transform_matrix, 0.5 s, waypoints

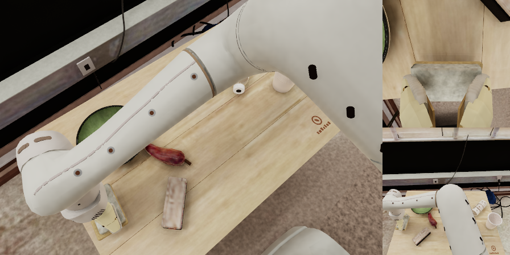R 516 302 67, -1 0 -100, -99 14 1, 102. Camera 297 199 699, 35 -29 -89, -65 -76 -1
matrix: -0.142 -0.990 -0.006 0.516 -0.990 0.142 0.000 0.302 0.001 0.006 -1.000 0.067; gripper: 0.102

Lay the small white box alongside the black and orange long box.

matrix: -0.691 -0.723 -0.003 0.479 -0.723 0.691 0.001 0.228 0.001 0.002 -1.000 0.057; gripper: 0.061
